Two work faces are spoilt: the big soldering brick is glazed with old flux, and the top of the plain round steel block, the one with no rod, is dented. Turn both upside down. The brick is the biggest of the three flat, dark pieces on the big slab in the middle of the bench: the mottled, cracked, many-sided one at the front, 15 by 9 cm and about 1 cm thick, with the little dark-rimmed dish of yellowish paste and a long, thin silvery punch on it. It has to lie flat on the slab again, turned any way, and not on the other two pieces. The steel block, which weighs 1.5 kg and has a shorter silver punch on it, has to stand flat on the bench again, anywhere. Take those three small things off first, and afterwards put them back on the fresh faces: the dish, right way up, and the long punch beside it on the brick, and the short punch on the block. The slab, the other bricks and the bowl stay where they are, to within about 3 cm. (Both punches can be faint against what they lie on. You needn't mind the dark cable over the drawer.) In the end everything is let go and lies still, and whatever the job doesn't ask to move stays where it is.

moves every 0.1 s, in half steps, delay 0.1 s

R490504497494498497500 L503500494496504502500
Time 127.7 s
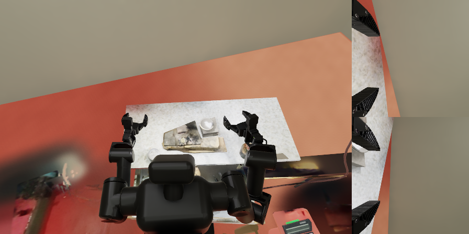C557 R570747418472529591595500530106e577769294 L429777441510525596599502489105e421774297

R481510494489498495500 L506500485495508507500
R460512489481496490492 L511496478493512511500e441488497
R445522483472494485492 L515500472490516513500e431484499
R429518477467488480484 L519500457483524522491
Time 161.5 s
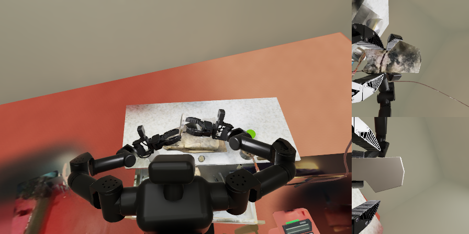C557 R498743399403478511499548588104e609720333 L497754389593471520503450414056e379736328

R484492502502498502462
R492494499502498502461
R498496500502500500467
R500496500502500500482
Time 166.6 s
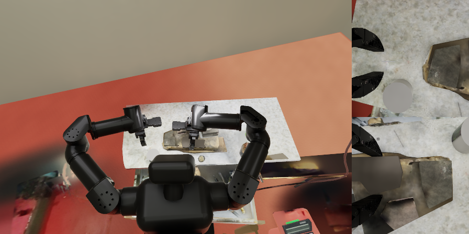C557 R512797397491600500506500600090e579701364 L440788395500600500522500402046e388697351

R500496498500502500507
R500474498
R500452498e500460500
R507436489500516500495e506464497
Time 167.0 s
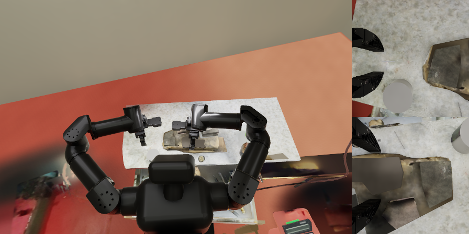C557 R512794396491600500507501600101e579700364 L440788395500600500522500402046e387697351

R518434482501532496495
R521456471500542498489
R518482466498550500491
R527502454494560499486e530476484
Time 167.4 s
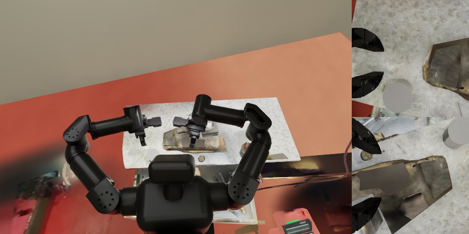C557 R515785391493600502528500596093e581698363 L440788395500600500522500402046e387697351

R536504451496568497490e543448474
R552506451497578490486e558452463
R558510448497578490490e565474456
R550512449495564493487
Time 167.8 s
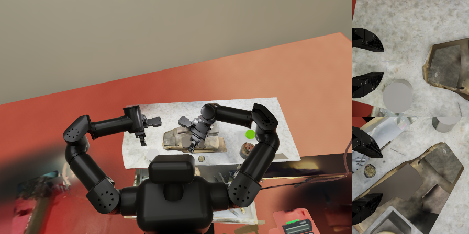C557 R521786381496600502572501569076e589694358 L440788395500600500522500402046e387697351

R536510451495552495491
R523506461498540496491
R518504467498530498494
R511502478498520500495
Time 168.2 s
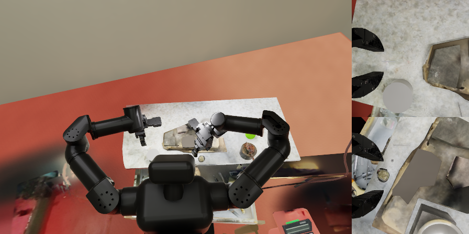C557 R527787374500600501589500545067e597694351 L440788395500600500522500402046e387697351

R508502485498514500500
R503500490498506500500
R501500492
R500500496
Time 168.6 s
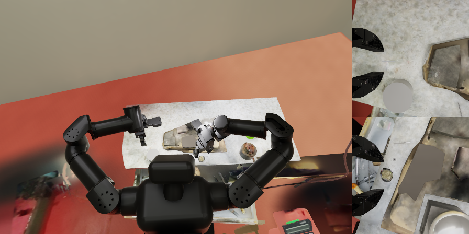C557 R528787372500600500593500538063e600695349 L440788395500600500522500402046e387697351

R500500496
R500500496
R500500496
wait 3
R500522496 L500522502500500500488
R500544496 L500544502500500500488
R499560494 L501564494498500500478
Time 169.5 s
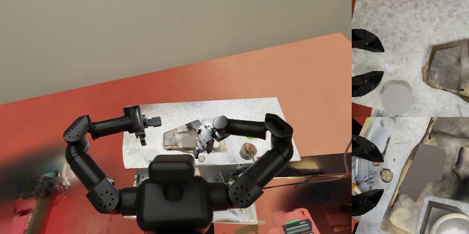C557 R528791371499600500592501538063e600697349 L440792396500600500523500403038e388699351

R500566496 L503572494498500500483
R500552496 L501560494498500500488
R500538498 L501544494498500500495
R498520502502500498460 L502522498e507496505
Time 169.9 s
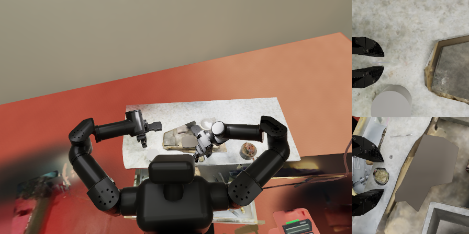C557 R528801370499600500592501538063e599701350 L440802395500600500523500403022e389704352

R500508502502502498460 L502510498e507486505
R500500500500500500500 L500500500
R500500500500500500518 L500500500500500500500
R500500502500500500519
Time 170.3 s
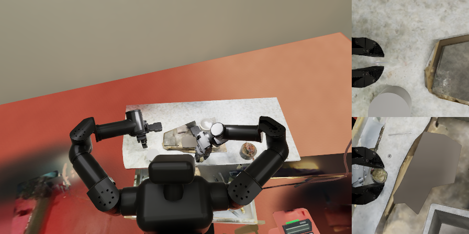C557 R528803370500600500592500538038e598702351 L440803395500600500523500403021e389703352

R500500502500500500515 L504502498
R500500502500500500506
hold
hold
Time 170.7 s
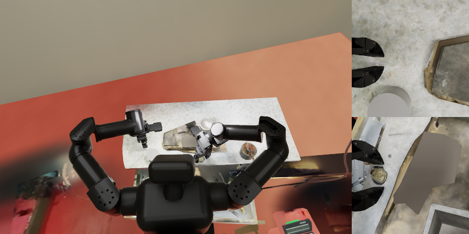C557 R528803370500600500592500538052e598702351 L440803395501600500523500403021e389703352

hold
hold
R500500504502500500487 L500502498500502500491
R499500506502500500487 L500502498500502502491
R499500504502500500473 L500502498500502502481
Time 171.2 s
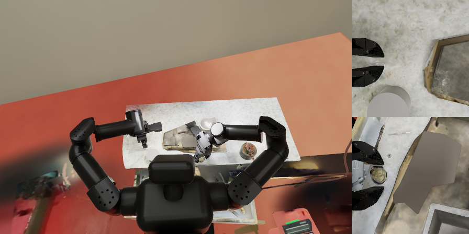C557 R528803370500600500592500538044e598702351 L440803395501600500523500403015e389703352

R499500504500500500479 L500502498500502502485
R500500502500500500486 L500502500500500500492
R500500502502500500488
R500500502502500500488 Le504492503
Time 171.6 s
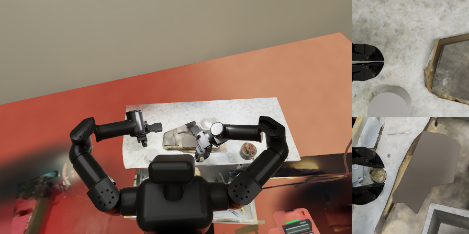C557 R527803371500600500592500538036e598702351 L440804395500600500523500403001e389703352

R500500502500500500488 Le504492503
hold
hold
hold
